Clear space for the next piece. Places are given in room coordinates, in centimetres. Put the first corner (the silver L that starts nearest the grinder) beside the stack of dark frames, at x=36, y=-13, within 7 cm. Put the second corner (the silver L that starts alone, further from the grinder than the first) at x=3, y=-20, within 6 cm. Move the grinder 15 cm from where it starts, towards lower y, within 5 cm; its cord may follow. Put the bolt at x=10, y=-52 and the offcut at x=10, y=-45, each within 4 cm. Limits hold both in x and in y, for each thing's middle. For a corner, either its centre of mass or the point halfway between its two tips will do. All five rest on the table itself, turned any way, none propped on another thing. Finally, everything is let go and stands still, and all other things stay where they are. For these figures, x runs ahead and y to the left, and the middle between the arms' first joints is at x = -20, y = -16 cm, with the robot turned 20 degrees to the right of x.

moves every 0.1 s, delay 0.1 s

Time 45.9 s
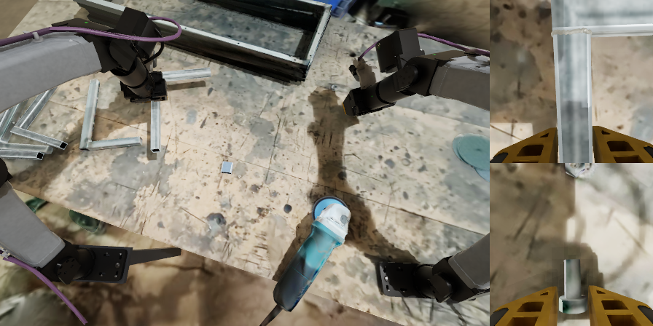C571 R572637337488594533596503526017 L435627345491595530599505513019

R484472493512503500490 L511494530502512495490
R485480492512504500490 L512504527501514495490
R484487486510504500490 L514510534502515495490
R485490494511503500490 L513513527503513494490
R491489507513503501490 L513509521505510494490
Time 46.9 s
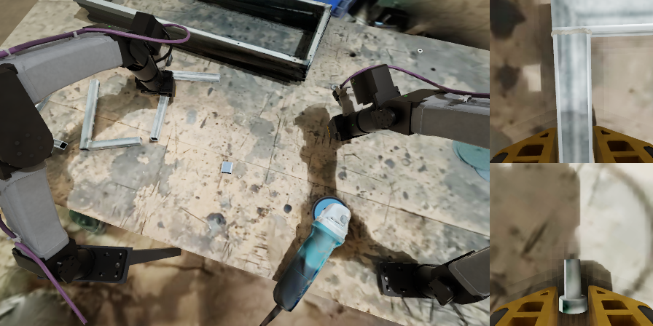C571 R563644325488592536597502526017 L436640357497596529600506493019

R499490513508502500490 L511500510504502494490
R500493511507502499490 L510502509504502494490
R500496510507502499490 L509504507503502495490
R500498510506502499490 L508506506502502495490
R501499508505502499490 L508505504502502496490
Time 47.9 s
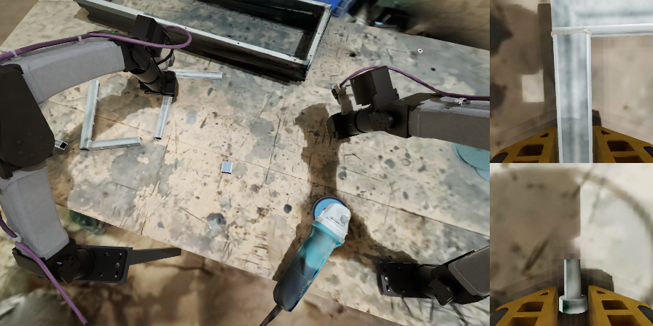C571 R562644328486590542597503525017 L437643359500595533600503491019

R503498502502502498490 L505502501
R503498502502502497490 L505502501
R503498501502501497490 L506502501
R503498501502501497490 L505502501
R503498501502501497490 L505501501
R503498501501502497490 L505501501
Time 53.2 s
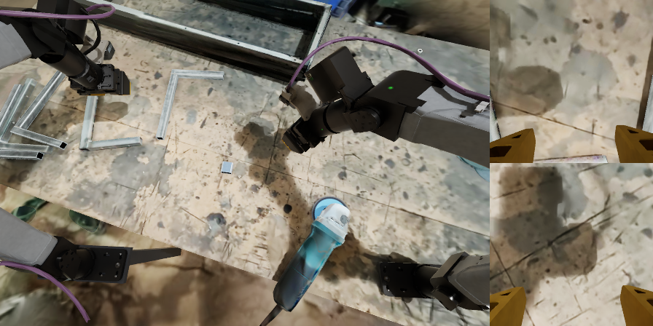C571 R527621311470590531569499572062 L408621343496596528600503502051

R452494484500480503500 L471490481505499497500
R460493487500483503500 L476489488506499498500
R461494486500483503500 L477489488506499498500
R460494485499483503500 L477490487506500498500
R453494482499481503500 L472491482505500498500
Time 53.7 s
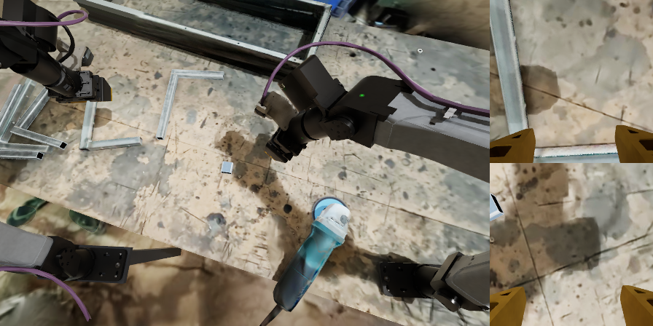C571 R515621306465590525556498583062 L398621336496596528600502505051

R460495484499484503500 L478490487505499498500
R462496482499483503500 L479492487506500498500
R461497483499482502500 L478495486505500498500
R454497482499480503500 L473497481505500498500
R462497483499483503500 L478495488505500498500
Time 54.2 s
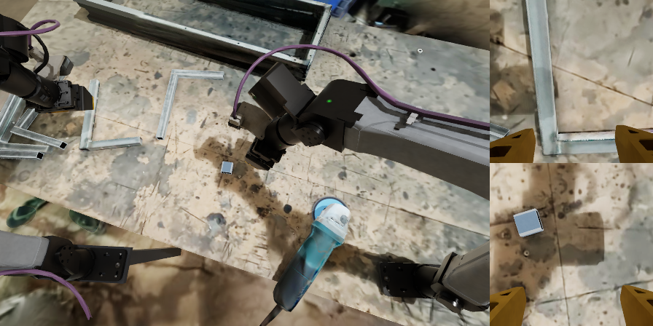C571 R500621301461590518539498592062 L385621330496596528600502509051

R469504484498484502500 L487500494506501499500
R475509488498485502500 L495506499506502499500
R474512491498486502500 L497510499505501498500
R474512489498486503500 L496508500506500498500
R476506490499487504500 L495505502506500499500
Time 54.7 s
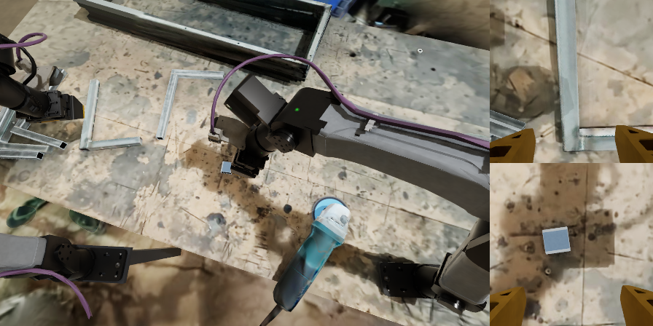C571 R493625297460591512527499596062 L381624327496596528599502510051

R480502493500490505500 L498505502505500499500
R482501497500492505500 L500504503505500499500
R482502498500493505500 L501506503505500499500
R482505499500493505500 L501508502504500498500
R482504500500493506500 L501508502503500498500
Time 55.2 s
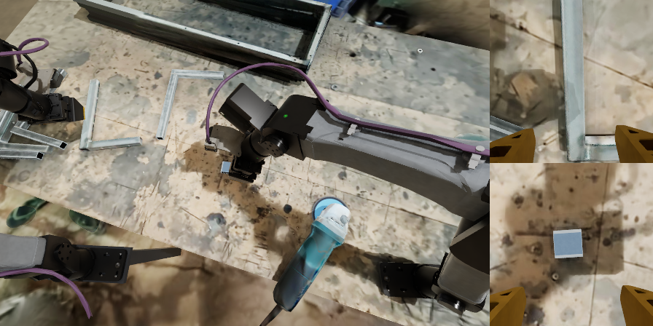C571 R492630295461592508521501598062 L379627327495595530599502510051

R481503500501493507500 L501508503503500498500
R482501500501494507500 L501509502503500498500
R483500499500495506500 L502509500
R485501498500495505500 L502508499
R486502498499495505500 L502506500
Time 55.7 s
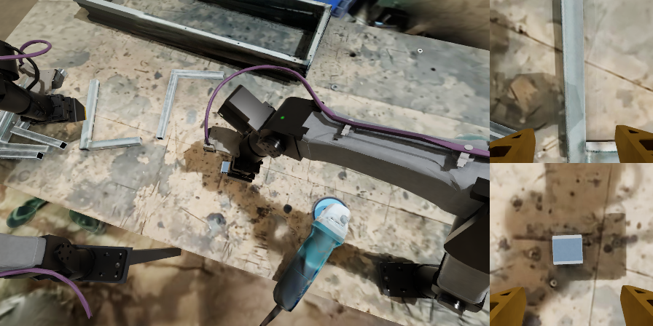C571 R491631296460591508519500598062 L379627328495595532599502510051

R486501498499495505500 L502506500
R486500498499495505500 L502506499
R486500498500496505500 L502506499
R486499498500496505500 L502506499
R486499499500496505500 L502506499
R487499498500496505500 L502506499
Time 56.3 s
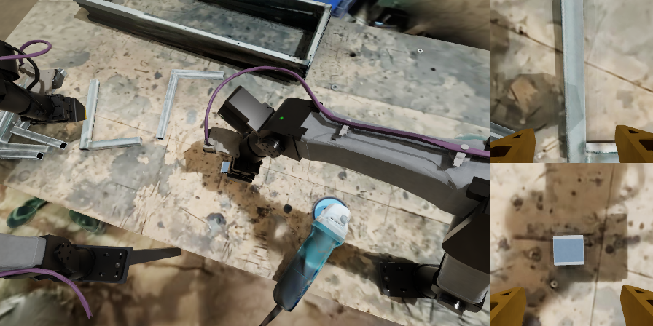C571 R490631295460591507518500598062 L379628328495594532599502510051

R487499498500496505500 L502505499
R487499498500496505500 L501503500
R487499498500496505500
R487499498499496505500
R489500498499496504500
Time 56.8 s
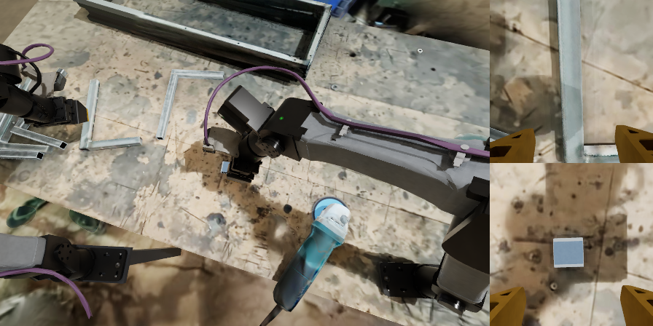C571 R490631295458591507518500598062 L380629328497594533599500510051

R490500498499496503500
R490500499500497503500
R490499499500497503500
R490498499500497503500
R491498499500497503500
R490498499500497503500
R490498499500497503500
R490498499500497503500
R490498499500497503500
R490498499500497503500
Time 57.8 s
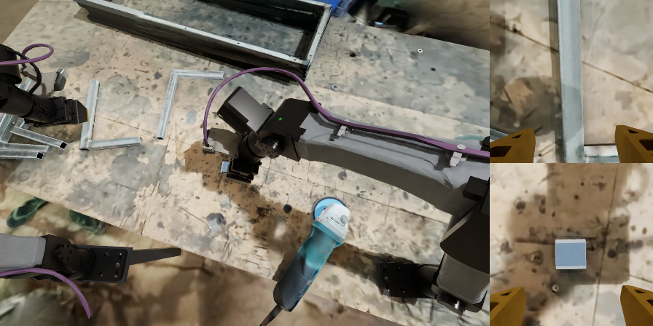C571 R489632295459591506517501599062 L380629328497594533599500510051

R491497500500498503500
R493495501500498503500
R495495501501499503500
R497496501
R498497501
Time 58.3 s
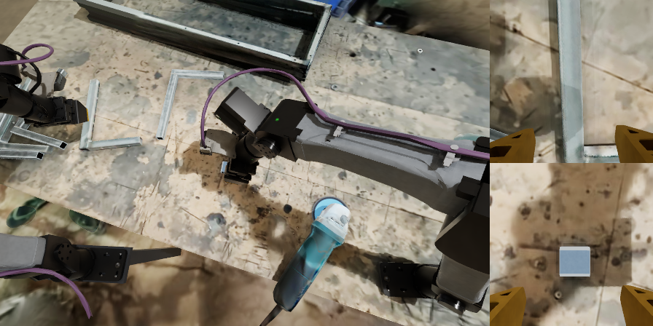C571 R488632295457590505515501599062 L380629328497594533599500510051

R499498501
R499498500
hold
hold
hold
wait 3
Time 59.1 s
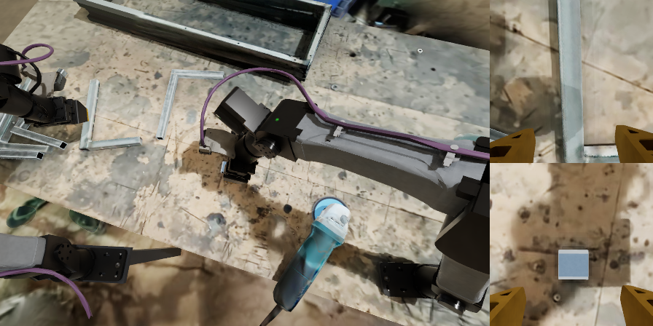C571 R487631295456590506515501599062 L380629328497594533599500510051

hold
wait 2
R497509500 L499510503
R493517501 L498519505
R494518501 L498519506
R496525500 L498522507
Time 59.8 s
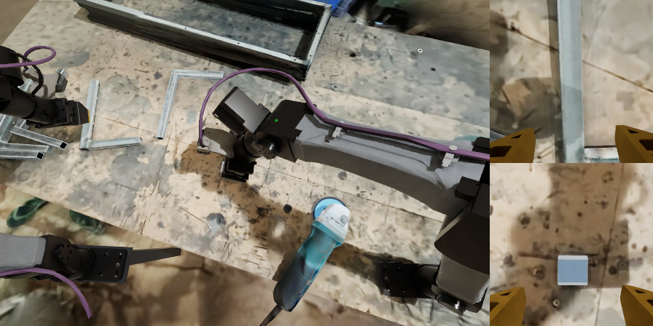C571 R485632295454589506514500599062 L380631328497594533599500510051

R498526501 L498521508
R498526501 L498520508
R498524501 L498519508
R499521500 L498515508
R500519500 L498514507
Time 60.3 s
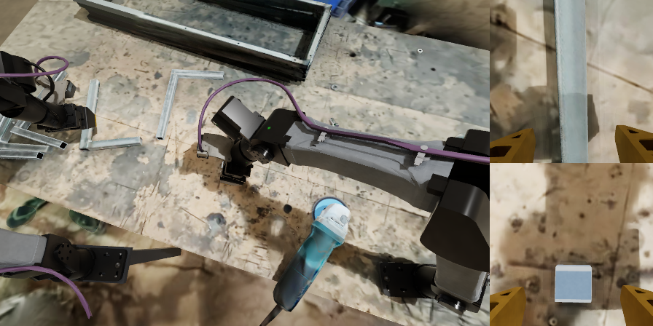C571 R484638295454589506513500599062 L379638329497595532599500510051

R500519500 L499513506
R501520500498502498500 L499514505
R501521499498502498500 L499515505
R502519499498501498500 L499513505
R502516499498501498500 L499510504
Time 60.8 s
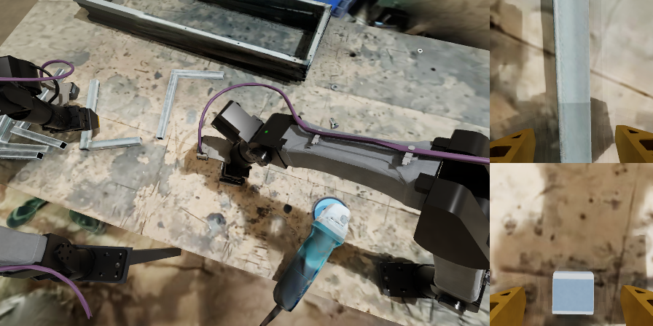C571 R483641296454589506513500599062 L379641330497594533599500510051

R502513499498501498500 L499507504
R502512499498502498500 L500506503
R502512499498502498500 L500506502
R502512499498501498500 L500507502
R503512499498502498500 L500507502
R503512499498502497500 L500507502
R503512499498502498500 L500507502
R503512499498502497500 L500507501
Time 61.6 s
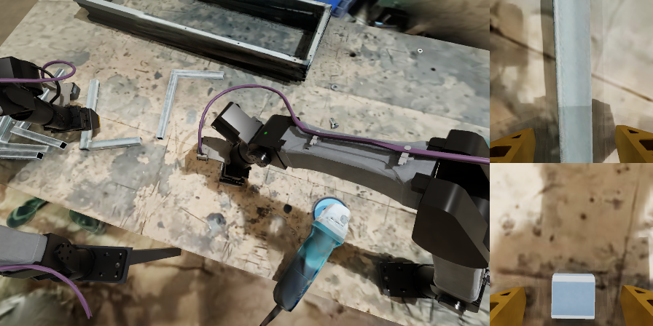C571 R483641296454588506513500599062 L379642331497594534599500510051

R503512499498502497500 L500505501
R503512499498502497500 L500504501
R503511499498502498500 L500503501
R503511500498502498500 L500503501
R503510500498502498500 L500503501
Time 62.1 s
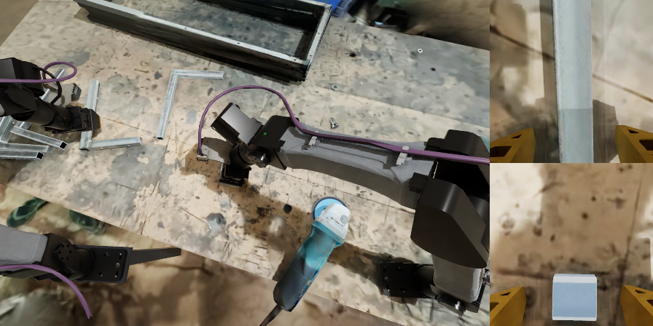C571 R483642295454589506513500599062 L379642331497594533599500510051

R503508500 L500503501
R503508500 L500503501
R503507500 L500503501
R503507500 L500503501
R503507500
R503507500
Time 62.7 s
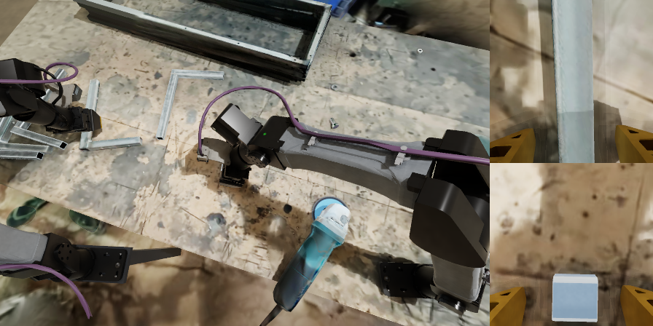C571 R483642295454589506513500599062 L379643331497594533599500510051

R503507500
R502507500
R502506500
R502503500
hold
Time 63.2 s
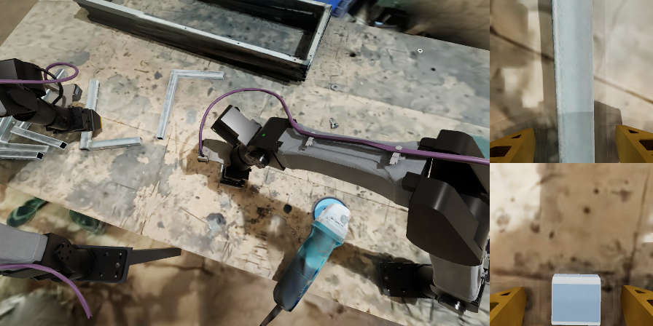C571 R483644295455589505514501599062 L379643331497594533599500510051

hold
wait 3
R501500501500500499460 L500499500500500500460
R501501501500500499460 L500499500500500500460
R501500501500500499460 L500499500500500500467
R501500501500500499472 L500499500500500500481
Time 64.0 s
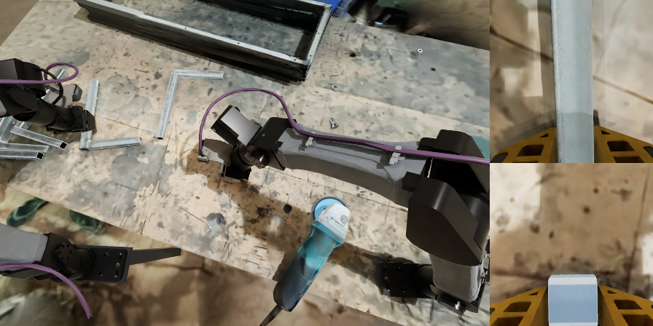C571 R483644295455589505514501599029 L379643331497594533599500510019

R501500501500500499472 L500500500500500500482
R501500501500500499472 L500499500500500500482
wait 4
R501495501 L500490500
R501489501 L500481500
R501480501 L500463500
R500471501 L500444502
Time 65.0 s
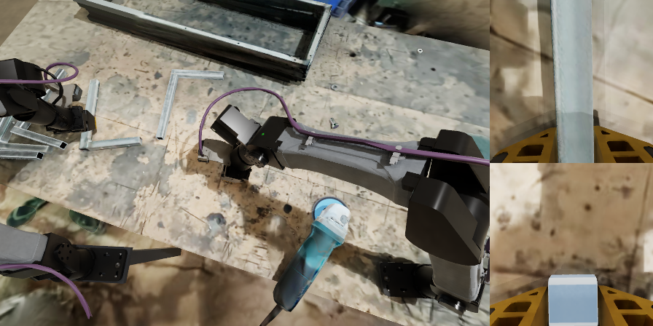C571 R484643295457590504514502599029 L379643331497595532599500510019

R504461504 L506426500502505501490
R509453506 L511413499504510501490
R508458505503500503490 L510429499505510501490
R514458510503502504490 L524449492503511501490
R519458514504502505490 L538469485501513499490
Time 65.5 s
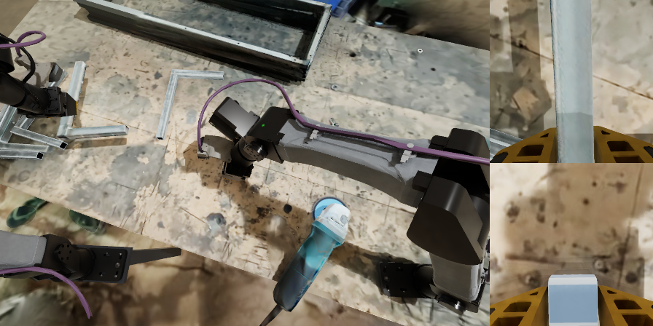C571 R486639295460592502515504599029 L380624331497595532600501506019

R525459516504503505490 L548474482501514499490
R521466511504502504490 L534476487503510499490
R522473508504501504490 L532479485504509499490
R523477508504500504490 L534483485503509499490
R527478510504501504490 L542485482503511499490
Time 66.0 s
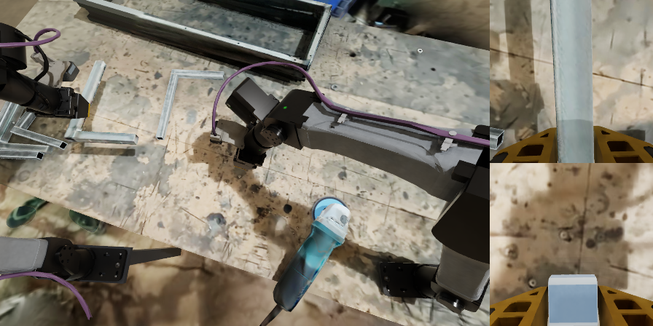C571 R495635300461592505522504597029 L394620326502596529600500491019

R518474512505500506490 L535484487504509499490
R517472514506501507490 L533484487504507499490
R516473513506500507490 L534484486504506499490
R520474514506500507490 L540485484504507499490
R514474513506500507490 L531485487504506499490
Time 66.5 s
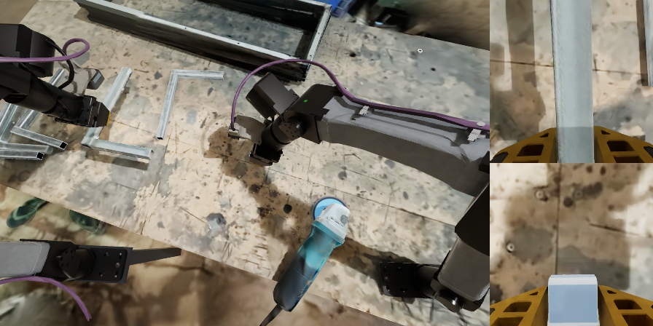C571 R506635304463593506528505596029 L410620321508596528597500475019

R515474514506500508490 L528485487504505499490
R515473513507500508490 L529486486504505500490
R520474514506500508490 L537486483504506500490
R514473513507500508490 L530485487504505499490
R514474514507500507490 L528485488505504499490
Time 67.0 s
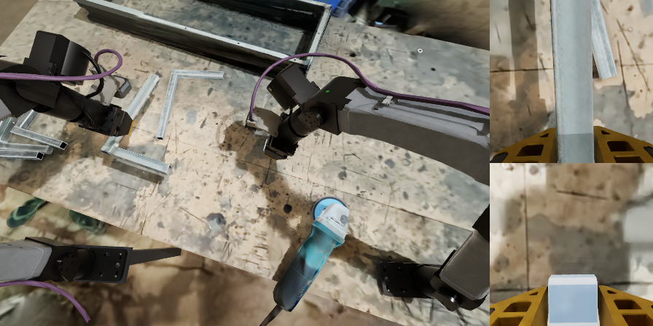C571 R515634309463593508533505594029 L425620315512596527593499463019

R515475513507499507490 L529486487504504499490
R520476514507500507490 L537486484504506499490
R515476512507499507490 L529486488504505499490
R516475513507500507490 L527486489505504499490
R515475513507499507490 L529486490505505499490
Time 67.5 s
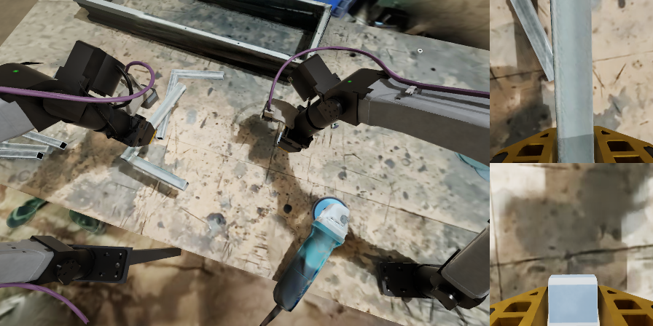C571 R524634313464593510538505592029 L437620310514596525589499454019

R520476514507500507490 L537486488505506499490
R515477512507499506490 L530485492504505498490
R516477512507500506490 L531485495504504498490
R516477512507499506490 L534485497504504498490
R520477513507500506490 L542485495504507498490
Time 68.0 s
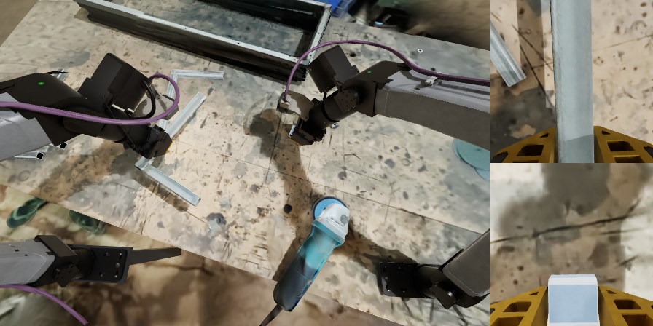C571 R532634317463592512542505591029 L449620304515596524584500445019

R516477511507499506490 L534485496504505497490
R517481511507500505490 L533489497504505497490
R517485510507499505490 L535492496504505497490
R520487512507500505490 L544495495504507497490
R517493512508500505490 L540506497505509496490
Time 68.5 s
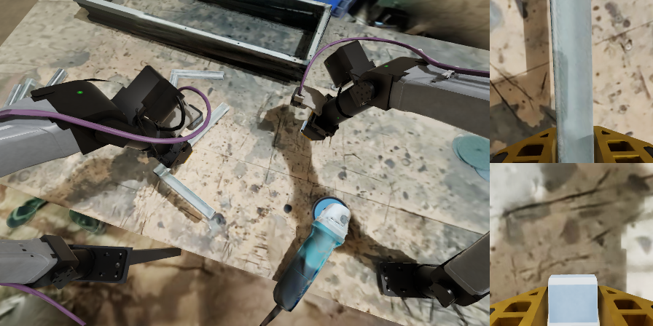C571 R541635321464592513546506588029 L462623298517597520576500435019

R510497511508500505490 L531515504506509495490
R503501508508499505490 L522522508506508494490
R499497507508499505490 L515518507506507495490
R496498507508498505490 L511518506505506496490
R496500506507498505490 L512513507505506495490
